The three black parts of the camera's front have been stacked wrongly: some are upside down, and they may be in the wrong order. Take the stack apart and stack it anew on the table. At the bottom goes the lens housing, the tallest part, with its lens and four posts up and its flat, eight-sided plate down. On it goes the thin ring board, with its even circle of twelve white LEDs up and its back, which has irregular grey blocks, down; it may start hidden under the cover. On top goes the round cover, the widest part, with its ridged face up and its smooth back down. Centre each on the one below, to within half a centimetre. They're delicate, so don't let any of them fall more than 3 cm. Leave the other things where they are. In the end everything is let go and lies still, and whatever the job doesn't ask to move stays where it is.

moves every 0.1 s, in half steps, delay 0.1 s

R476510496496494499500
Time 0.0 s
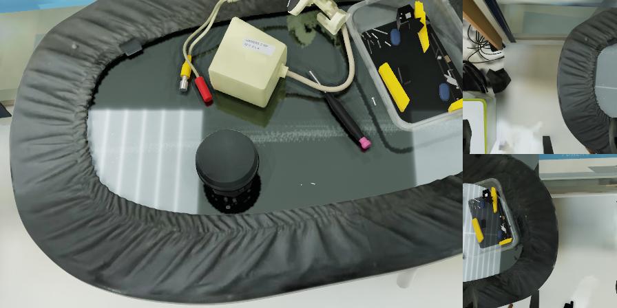C567 R581605332495589545599501510098 L404604320496587548600500509098

R451522493495488496500
R429534490491482495500
R422534487492480493500
R427526489496484492500
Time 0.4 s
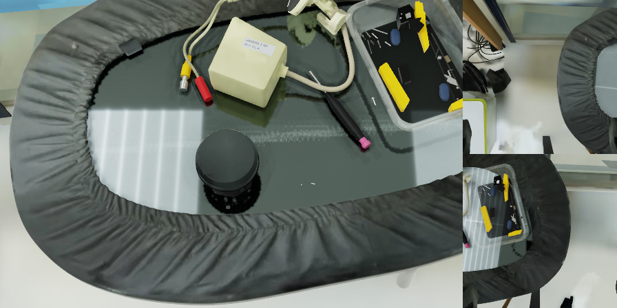C567 R571611330492592538598500521098 L404604320496587548600500509098

R429524490498484493500
R429524492498486493500
R429526492498486493500
R425528495498486495500
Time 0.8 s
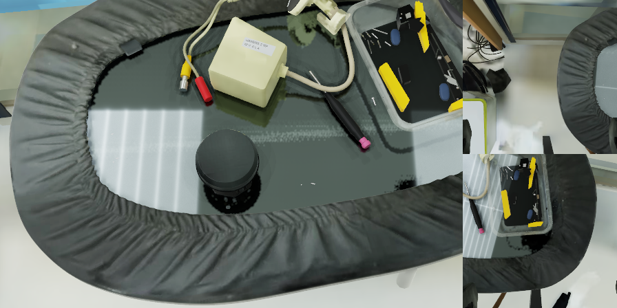C567 R558616328491594533594497534098 L404604320496587548600500509098

R425534495494486494500
R426538499494486494500
R424540499492486493500
R425540497492484493500
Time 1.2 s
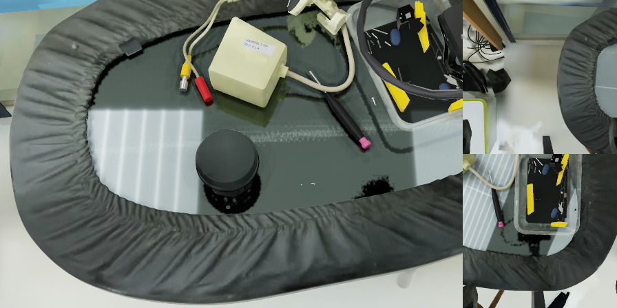C567 R545621326491596527590496544098 L404604320496587548600500509098

R425538497494484494500
R423536496494484494500
R421536495494484494500
R421534495494484494500
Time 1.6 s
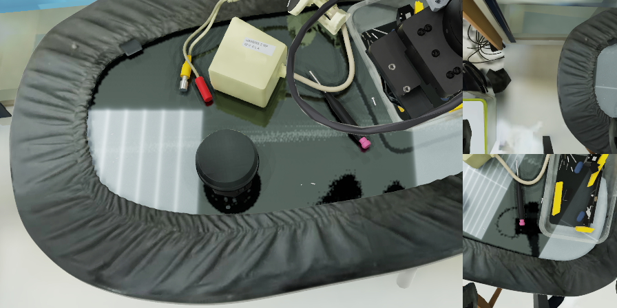C567 R533629323492598520584495555098 L404604320496587548600500509098

R418530497496482494500
R416524498497482497500
R416524498497482497500
R416526498495482496500
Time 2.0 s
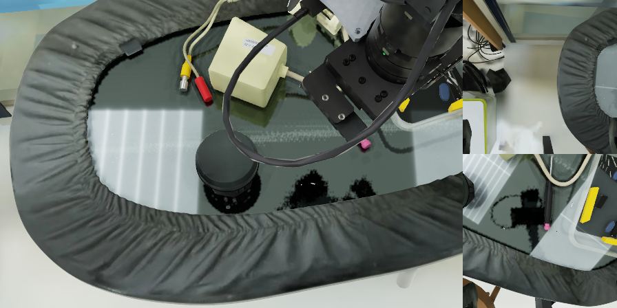C567 R520635322495599515577495564098 L404604320496587548600500509098

R415528495493482495500
R415530493493480495500
R417530490491480495500
R418532486489478496500
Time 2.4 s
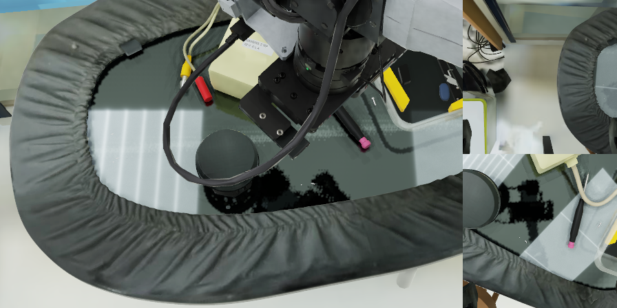C567 R506641321497599511569494572098 L404604320496587548600500509098

R419532484489478496500
R428532481487478493500
R438528478487480493500
R450524480487482493500
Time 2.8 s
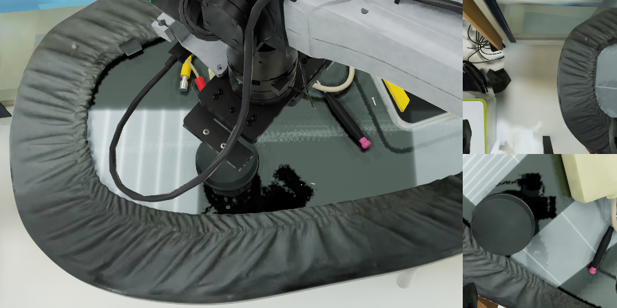C567 R493646321498600508562496578098 L404604320496587548600500509098

R462518480489484494500
R472514482489486494500
R481512483491488495500
R487514483491490495500
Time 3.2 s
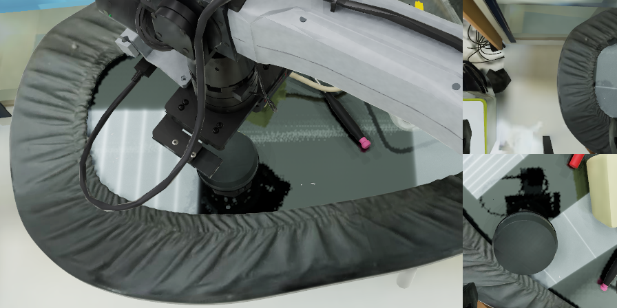C567 R487649320499600505558497582098 L404604320496587548600500509098

R491518482491490495500
R493520485491490495500
R490520486491490495500
R489520488493490495500
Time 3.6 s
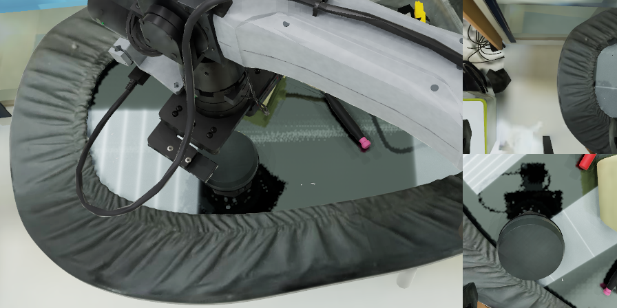C567 R487651320500600503555497583098 L404604320496587548600500509098

R490518486493490495500
R494512487492492497500
R494506487494494498500
R495504490494494498500
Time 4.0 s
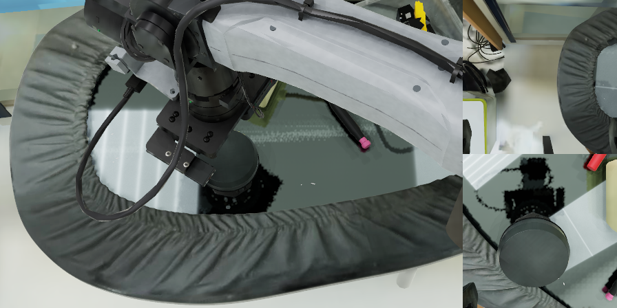C567 R486653319501600502554498584098 L404604320496587548600500509098

R495502490496496499500
R498504489494496498500
R498504489494496498500
R498504489494496498500
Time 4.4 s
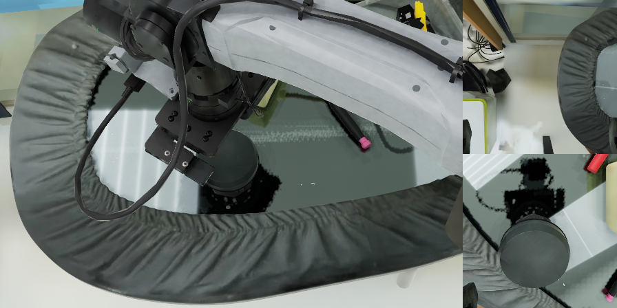C567 R486653319501600502553498585098 L404604320496587548600500509098

R498504489494496498500
R498504489494496498500
R498504489494496498500
R500504489494496498500
R499504491
R500502494
hold
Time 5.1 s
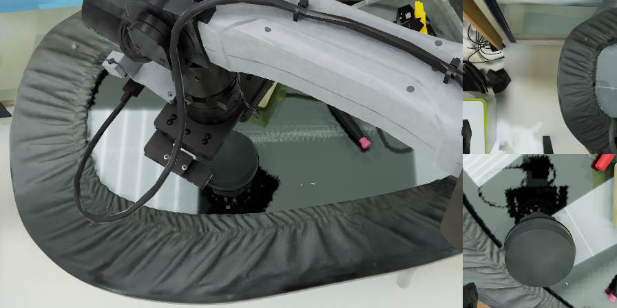C567 R485653318501600500552499585098 L404604320496587548600500509098

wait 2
R502520494501500498495
R503534492500500500495
R505546491501500498494
R501532496
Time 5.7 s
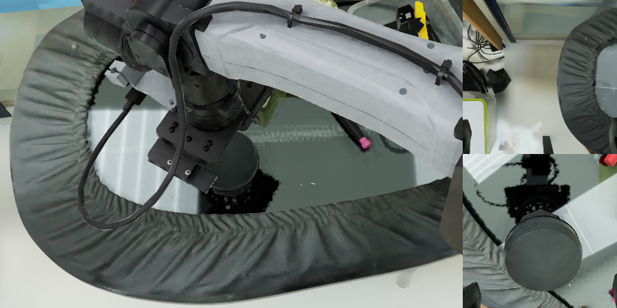C567 R487659316505600497551500586092 L404604320496587548600500509098

R494518504504502506500
R494512506506502508500
R497514503504502506500
R499512502504502506500
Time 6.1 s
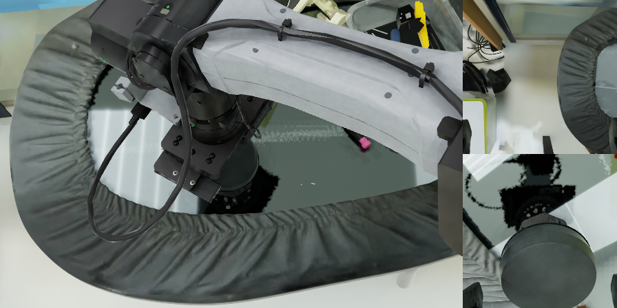C567 R486663316504600498551500586091 L404604320496587548600500509098

R496506505504502506500
R497506503504502506500
R497502503504502506500
R499504502
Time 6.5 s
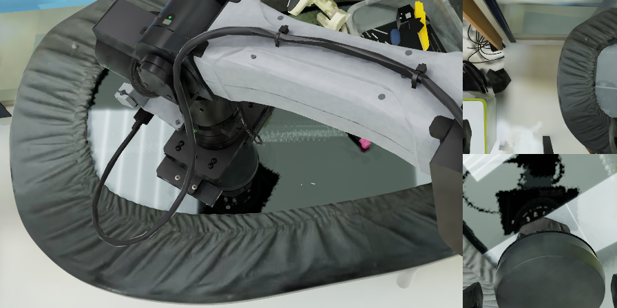C567 R486666317503600498551500586091 L404604320496587548600500509098

hold
R501494503
R502492501
R502492501
